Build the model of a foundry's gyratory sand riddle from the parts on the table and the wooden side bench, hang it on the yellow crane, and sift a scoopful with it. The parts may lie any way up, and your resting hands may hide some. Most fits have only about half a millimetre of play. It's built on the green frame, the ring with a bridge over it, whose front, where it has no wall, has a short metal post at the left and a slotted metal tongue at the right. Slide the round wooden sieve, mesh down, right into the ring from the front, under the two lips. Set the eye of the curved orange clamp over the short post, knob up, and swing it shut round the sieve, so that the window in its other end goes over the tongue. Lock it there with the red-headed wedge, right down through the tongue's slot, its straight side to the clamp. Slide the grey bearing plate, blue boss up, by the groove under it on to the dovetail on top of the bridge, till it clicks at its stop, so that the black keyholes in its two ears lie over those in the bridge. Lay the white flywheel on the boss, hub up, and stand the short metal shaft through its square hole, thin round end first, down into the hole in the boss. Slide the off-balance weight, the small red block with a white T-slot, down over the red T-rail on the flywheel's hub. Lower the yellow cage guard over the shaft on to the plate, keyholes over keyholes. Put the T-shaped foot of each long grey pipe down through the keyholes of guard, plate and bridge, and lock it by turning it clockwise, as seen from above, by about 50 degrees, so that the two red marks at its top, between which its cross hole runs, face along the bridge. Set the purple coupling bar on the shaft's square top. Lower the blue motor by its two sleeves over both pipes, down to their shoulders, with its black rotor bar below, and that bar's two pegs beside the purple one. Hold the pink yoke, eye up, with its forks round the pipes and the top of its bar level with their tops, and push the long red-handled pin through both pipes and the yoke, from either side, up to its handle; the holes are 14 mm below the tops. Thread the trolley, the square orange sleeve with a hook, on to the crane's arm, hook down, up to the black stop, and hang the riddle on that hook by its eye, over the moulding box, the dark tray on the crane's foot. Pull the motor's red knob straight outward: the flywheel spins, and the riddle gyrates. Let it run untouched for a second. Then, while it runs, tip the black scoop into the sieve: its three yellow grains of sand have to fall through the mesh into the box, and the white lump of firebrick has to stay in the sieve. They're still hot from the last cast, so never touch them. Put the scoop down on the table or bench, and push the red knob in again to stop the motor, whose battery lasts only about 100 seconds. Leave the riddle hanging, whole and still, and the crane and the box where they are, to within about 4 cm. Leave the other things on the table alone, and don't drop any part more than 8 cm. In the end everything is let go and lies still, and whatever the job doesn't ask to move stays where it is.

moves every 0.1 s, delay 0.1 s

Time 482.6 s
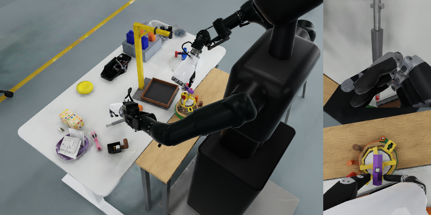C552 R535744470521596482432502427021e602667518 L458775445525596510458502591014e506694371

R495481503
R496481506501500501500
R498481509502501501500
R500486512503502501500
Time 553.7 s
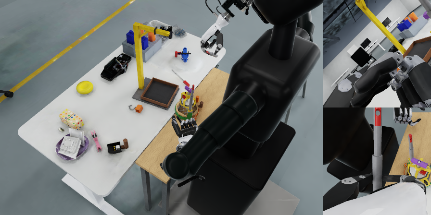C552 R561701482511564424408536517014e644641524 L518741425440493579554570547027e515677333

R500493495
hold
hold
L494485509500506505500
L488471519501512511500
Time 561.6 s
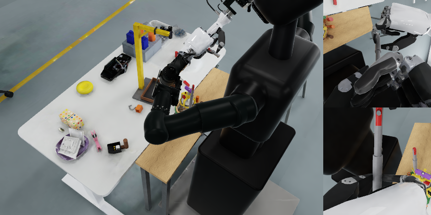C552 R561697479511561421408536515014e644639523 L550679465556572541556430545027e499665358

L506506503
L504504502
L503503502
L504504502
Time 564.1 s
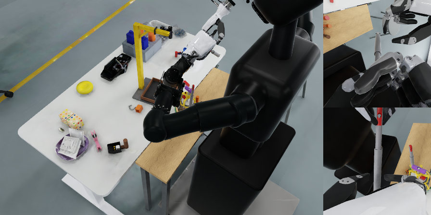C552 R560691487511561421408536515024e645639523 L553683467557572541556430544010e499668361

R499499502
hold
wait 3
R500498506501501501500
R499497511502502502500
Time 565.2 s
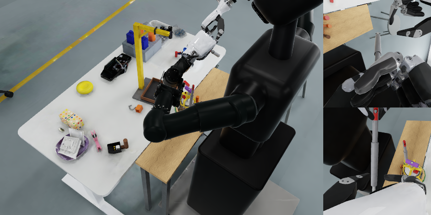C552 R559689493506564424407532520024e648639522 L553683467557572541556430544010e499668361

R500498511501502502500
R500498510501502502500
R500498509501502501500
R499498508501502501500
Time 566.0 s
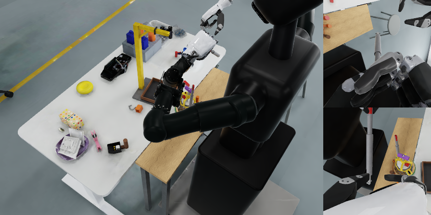C552 R559687500499568426407526525024e650640522 L553683467557572541556430544010e499668361

R500499505500501501500
R500500504
R500500504501501501500
R500500504
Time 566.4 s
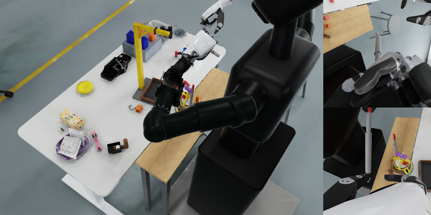C552 R559686502497568427407524526024e651640522 L553683467557572541556430544010e499668361

R500500504
R500499505500501501500
R500499505
R500500505501501501500
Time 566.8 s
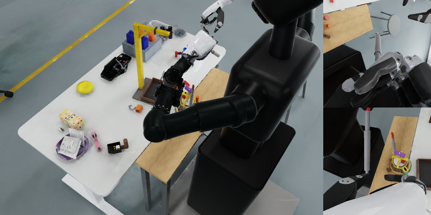C552 R559686503496569428407523527024e652640522 L553683467557572541556430544010e499668361

R500500504
R500500504500501501500
R500500503
Re501496498
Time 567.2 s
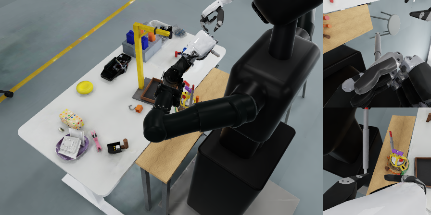C552 R558686505495570429407522528024e652640522 L553683467557572541556430544010e499668361

Re500496498
R499496499
hold
hold
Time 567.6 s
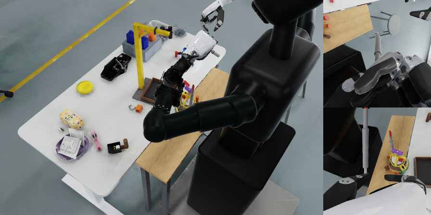C552 R558686505494570429407521529024e652639521 L553683467557572541556430544010e499668361

hold
hold
hold
hold
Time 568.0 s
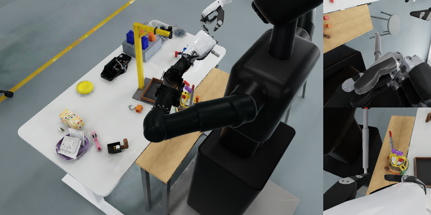C552 R558686505494570429407522529024e652639521 L553683467557572541556430544010e499668362

hold
L502506510495494501494
L504512520490488501494
L508513522489487501494
L508514522489487501494
L507515521489487501494
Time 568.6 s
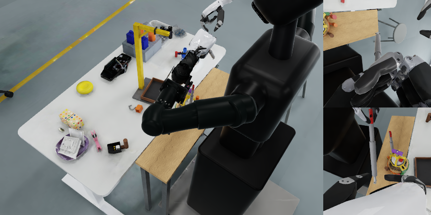C552 R559686505494570429407522529024e652639521 L554689475549578539547438563010e498667368

L506515519489488501494
L503514517489488501494
L501514515489487501494
L498515512489487501494
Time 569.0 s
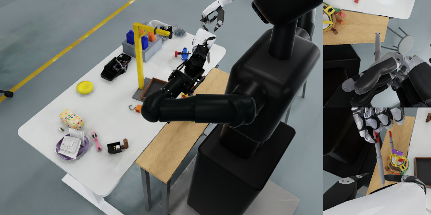C552 R559686505494570429407522529024e652639521 L554695483541585534533451581010e498667381

L495514510489487501494
L491514508489487502494
L490513506489487502494e508506524
L487514502489486501494e507507520
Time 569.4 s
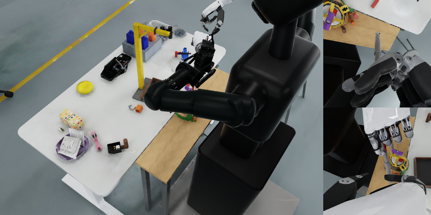C552 R559686505494570429407522529024e652639521 L551702486534591526517467593010e500665392

L485514500489486500494
L482515497489486501494
L473511497490484505494e538384523
L466509496491484508494e537423517
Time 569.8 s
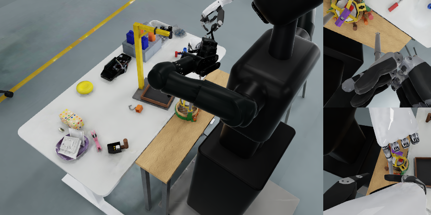C552 R559686505494570429407522529024e652639521 L548710484534593515498485599010e505650399

L470504498493488507494
L485507496493492502494
L487506497495494502494
L490506497496495502494e513487506
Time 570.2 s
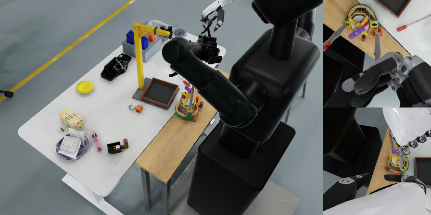C552 R559686505494570429407522529024e652639521 L539713482526596509483496598010e514631404

L491506497496496501494e514487506
L494505499
L496507500499498501494
L499506500e511493506
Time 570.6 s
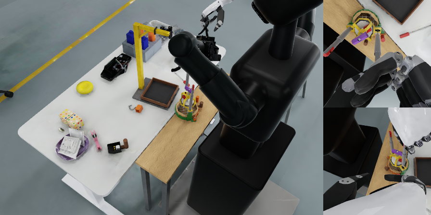C552 R559686505494570429407522529024e652639521 L536716481525597506478500598010e518628406

L499506500e514490506
L498504501
L499505500
L500506500e511495506
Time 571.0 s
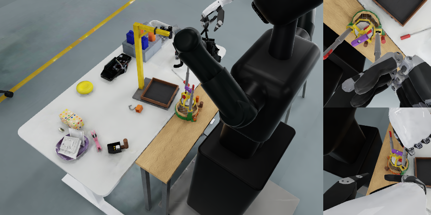C552 R559686505494570429407522529024e652639521 L535718481525597505477500597010e522626408

L500508500e513494508
L499504501
L499502501
hold
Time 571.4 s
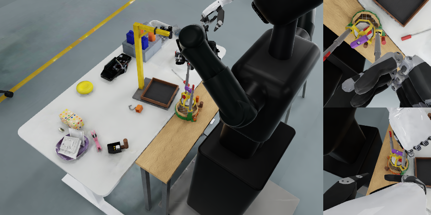C552 R559686505494570429407522529024e652639521 L535720481525597505477501597010e525625410

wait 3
L501499501
L501499502
hold
Le507496502
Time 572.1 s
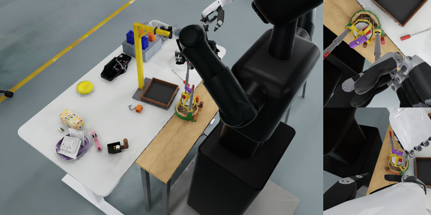C552 R559686505494570429407522529024e652639521 L535720482525597506477500597010e525625411

Le507496502
hold
hold
hold
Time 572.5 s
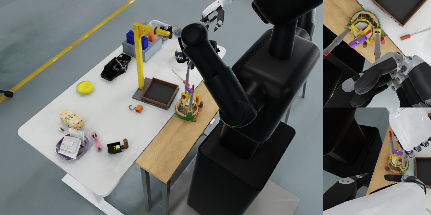C552 R559686505494570429407522529024e652639521 L536720482525597505478500597010e526624411

hold
L500500499
L500501499
L501502499
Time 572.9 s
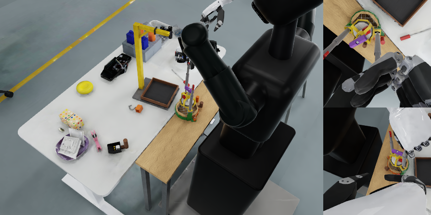C552 R559686505494570429407522529024e652639521 L535720482525597506477500597010e527624411

Le506498503
Le506498502
hold
hold
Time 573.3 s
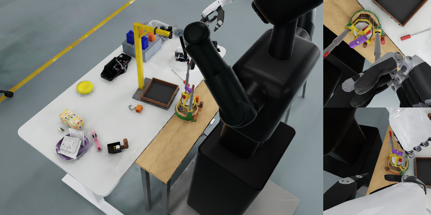C552 R559686505494570429407522529024e652639521 L536720482525597505477500597010e528624412

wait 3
L499503500
L500506501
L500505500
L500502501
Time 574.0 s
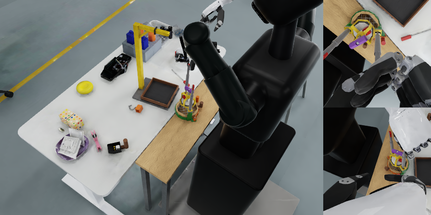C552 R559686505494570429407522529024e652639521 L536722482525597505477500597010e528624412

L500501501e508497504
L500504501e508499505
L499506501
L499506501
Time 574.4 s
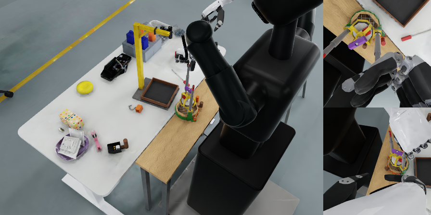C552 R559686505494570429407522529025e652639521 L536723482525597505477500597010e530624414

L500507500
L500507500
L500506500
L500507500
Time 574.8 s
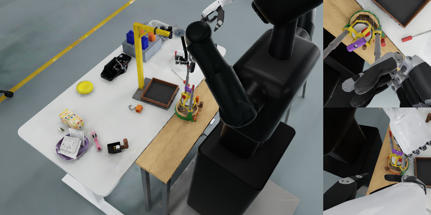C552 R559686505494570429407522529025e652639521 L536725482525597505477500597010e529626415

L500508500
L499507500
L499507500
L500508500
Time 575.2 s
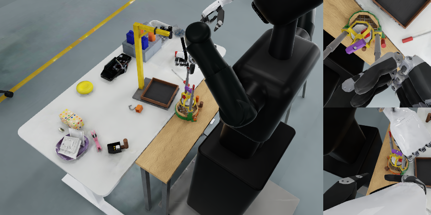C552 R559686505494570429407522529025e652639521 L536728482525597505477500597010e529627416

L500507500
L500504500
L500501500
hold
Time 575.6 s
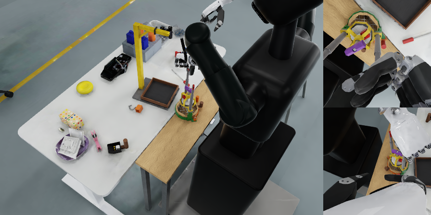C552 R559686505494570429407522529025e652639521 L536730482525597505477500597010e529628417

L500500500
hold
L500499500
hold
L500499500500504500494
L500499500500508500494
L499499499500509500494
L499499499500509500494
L499500499500509499494e485504491
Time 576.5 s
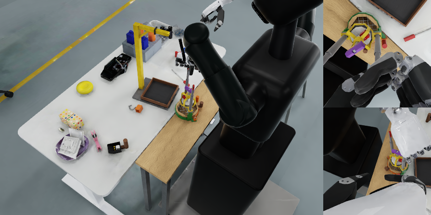C552 R559686505494570429407522529025e652639521 L536729482525597503488500599010e528628416

L499500500500509499494e483506490
L499500500500508499494
L500499500500508500494
L499499499500509500494
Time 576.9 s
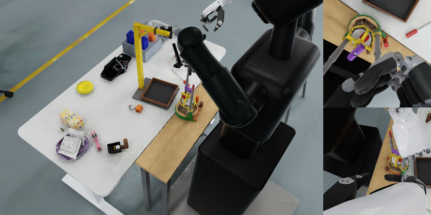C552 R559686505494570429407522529025e652639521 L536730482525597499502500600010e523629413

L499499499500509500494e484507490
L499500500500509499494e483509489
L499500500500508499494
L500499500500509499494
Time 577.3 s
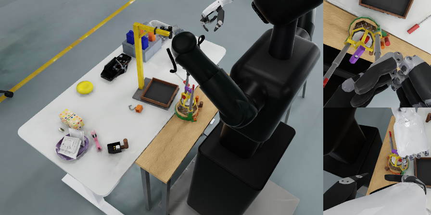C552 R559686505494570429407522529025e652639521 L536730482524597496516500599010e519631410

L499499500500509499494
L499499500500509500494
L499499500500509500494e490507493
L499499500501509500494e489508492
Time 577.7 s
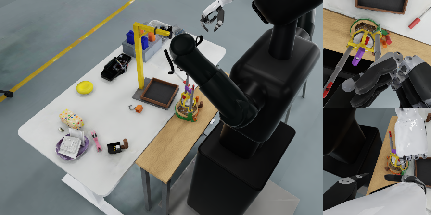C552 R559686505494570429407522529025e652639521 L536730481523597492529501596010e517632409

L498499500501508499494
L499499500500508499494
L499499501500508500494
L499499501500509500494
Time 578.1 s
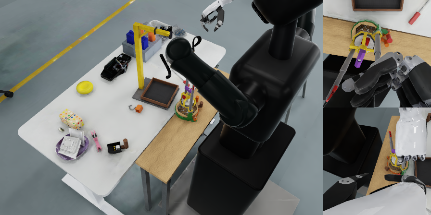C552 R559686505494570429407522529025e652639521 L535730481523597489541500591010e514634407

L499499500500509500494
L499500500500509500494e494508497
L499500501501509500494e493509497
L499499501500509499494
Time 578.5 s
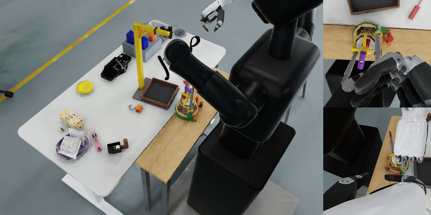C552 R559686505494570429407522529025e652639521 L535730481520597486554501584010e513636407

L499499500500509499494
L500499500500505500494
hold
hold
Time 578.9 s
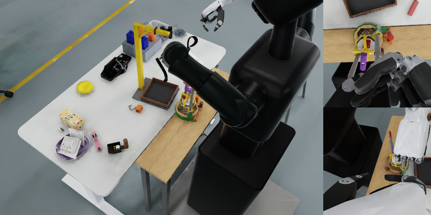C552 R559686505494570429407522529025e652639521 L535730481520597484561500579010e512638407

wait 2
L500499500500502500494
L500500500500505500494
L500500501501505500494
L499500501501505500494
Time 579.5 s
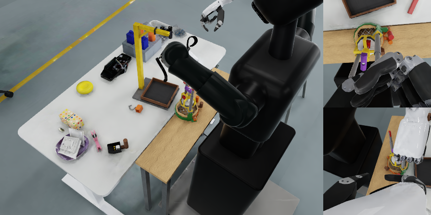C552 R559686505494570429407522529025e652639521 L535729481519597483564501577010e512639407

L499500500500503500494
hold
hold
hold
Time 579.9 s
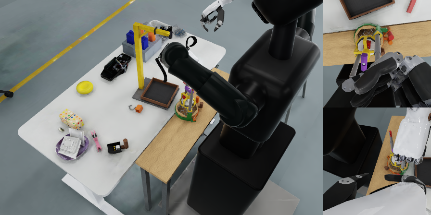C552 R559686505494570429407522529025e652639521 L535729481519597483567500575010e512639407

L499500500500500500516
L499500500500500500516
L500500500500500500512
hold
hold
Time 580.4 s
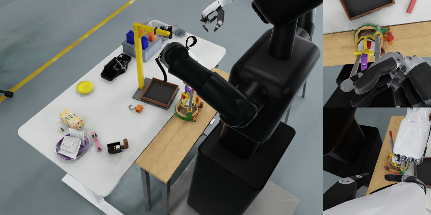C552 R559686505494570429407522529025e652639521 L535729481518597483567500574017e512639407

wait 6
L499496501
L498492502
L497488503
L497488503
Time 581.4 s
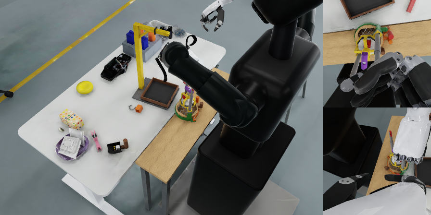C552 R559686505494570429407522529025e652639521 L535728481519597483567501574017e512638407

L497488503
L497488503
L497488503
L497488503e497499494
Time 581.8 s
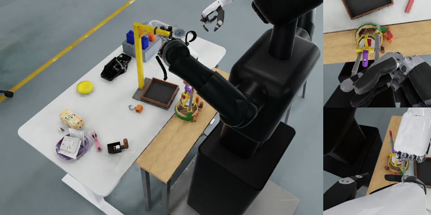C552 R559686505494570429407522529025e652639521 L534724482519597483567501574017e512637406

L497488501e496499492
L497489499501498499500
L498490493502496497500
L499490488503495496500
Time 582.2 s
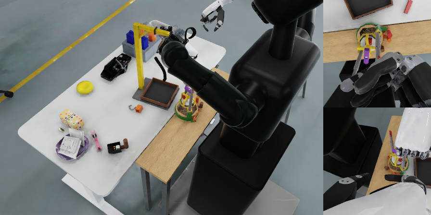C552 R559686505494570429407522529025e652639521 L533720482520597484566499576017e511635403

L499489484503493495500
L498488481503492495500
L497486476504490493500
L497484471505488491500
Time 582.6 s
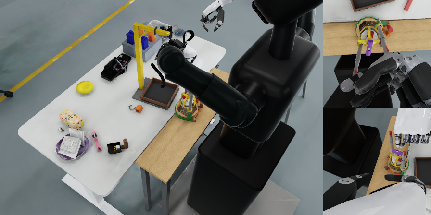C552 R559686505494570429407522529025e652639521 L533715475528595490557492582017e508632392

L495484468505486491500
L494484468506486490500
L491486469506485490500e495507446
L489489471506485490500
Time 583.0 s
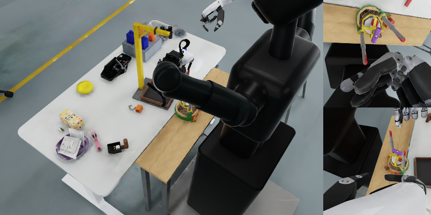C552 R559686505494570429407522529025e652639521 L531709462541591504538478590017e506631373

L487492473506485489500
L484495475506485489500
L481499477505485489500
L479501479505485489500
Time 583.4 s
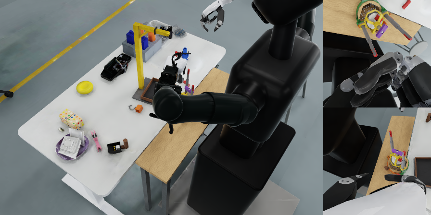C552 R559686505494570429407522529025e652639521 L525706451551583522514467593017e506636354

L475504481506485490500
L473507483506485490500
L470511485505485489500
L468513487505485489500e502517487
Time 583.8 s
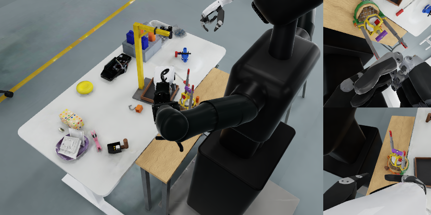C552 R559686505494570429407522529025e652639521 L516708444557572540489458590017e509642343

L468515489504486491500e500517491
L471514490504488492500
L477512492503490494500
L482510495502493495500
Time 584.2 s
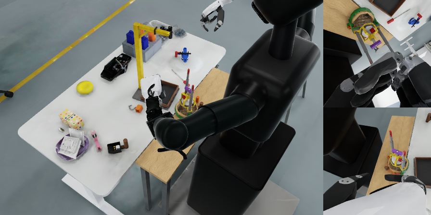C552 R559686505494570429407522529025e652639521 L504713440556562555468456583017e508647341

L487508497502495496500
L489507498502496497500e499511497
L491505498501496498500e501511495
L491505497501496498500
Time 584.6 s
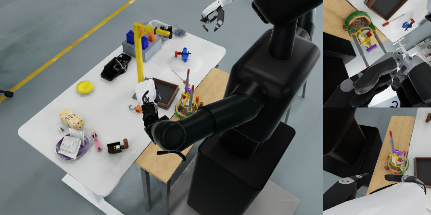C552 R559686505494570429407522529025e652639521 L499715440555557561459455580017e507650341

L492504497501497498500
L493504498501498498500
L493503499501497499500
L494503499501498499500
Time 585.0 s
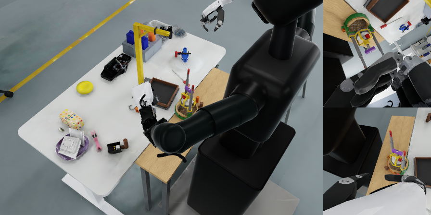C552 R559686505494570429407522529025e652639521 L496717438554555564454455577017e507652340

L496502500e501507496
Le502506495
L498501499
L498500499
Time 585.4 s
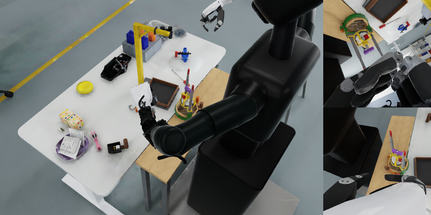C552 R559686505494570429407522529025e652639521 L495718439554554565453455576017e508654340

L498500499
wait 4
R499505503502500500500
R498510507505499500500
R498514507505498499500
